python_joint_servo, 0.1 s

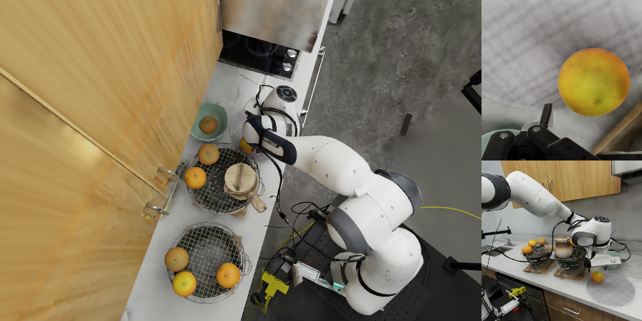R joints -10 21 -7 -116 31 137 -92, 603 -131 270, 15 26 -95, -81 59 3, 88. Camera 353 220 1510, 18 -20 -96, -76 -65 0
arm.servo_j([-0.173, 0.363, -0.130, -2.016, 0.536, 2.392, -1.614])
arm.gripper.move(0.088)

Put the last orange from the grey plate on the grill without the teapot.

arm.servo_j([-0.190, 0.443, -0.095, -2.007, 0.574, 2.458, -1.648])
